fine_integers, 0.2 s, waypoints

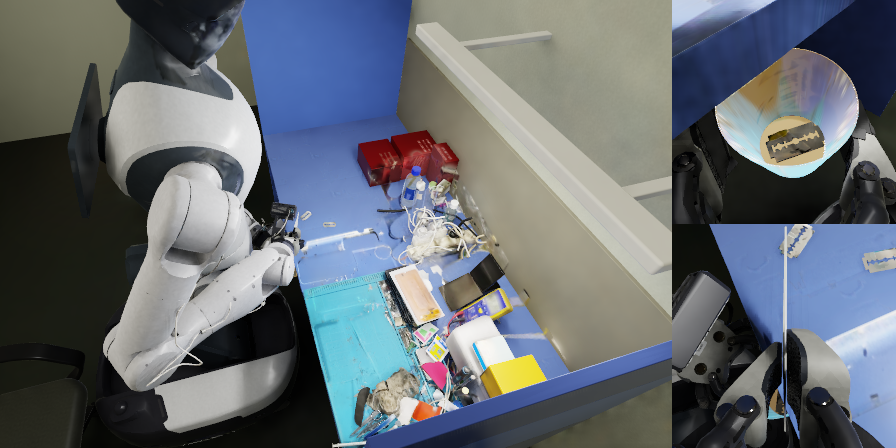R 180 16 61, 33 79 -52, 91 -41 -3, 2. L 165 8 -71, 64 -75 -16, -76 -65 0, 68. Camera 116 -694 935, 17 62 -76, 96 -27 0
17971,1589,6078,-19716,-12528,-10838,224,16475,830,-7105,18624,-8552,15846,6805

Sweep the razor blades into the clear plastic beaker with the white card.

24894,3228,6265,-18493,-13874,-10385,0,16441,4053,-7113,19170,-7912,16308,4958
